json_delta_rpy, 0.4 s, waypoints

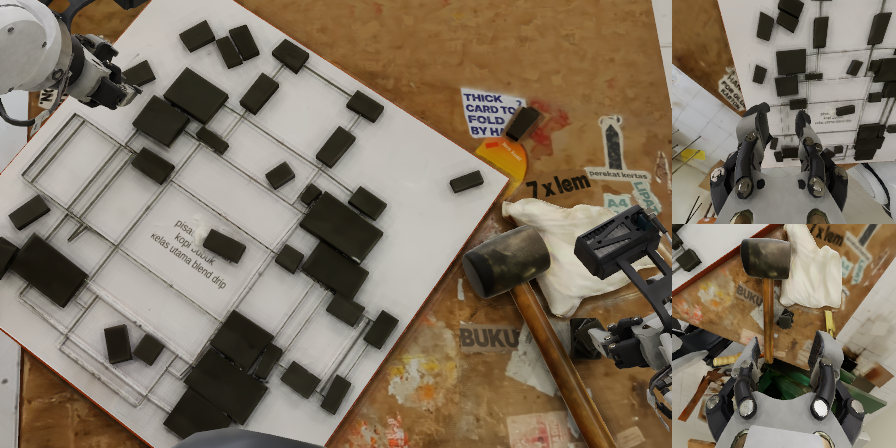R 422 -217 152, 22 26 -94, 77 -64 0, 70. L 475 368 161, 32 -11 -94, -34 -94 0, 34. Camera 184 4 981, 27 10 -96, 35 -94 0

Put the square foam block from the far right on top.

{"right": {"position": {"x": -1.1, "y": -0.1, "z": -1.4}, "rotation": {"roll": 0.0, "pitch": 0.3, "yaw": 0.0}}, "left": {"position": {"x": -0.2, "y": 0.0, "z": 0.0}, "grip": 0.29}}
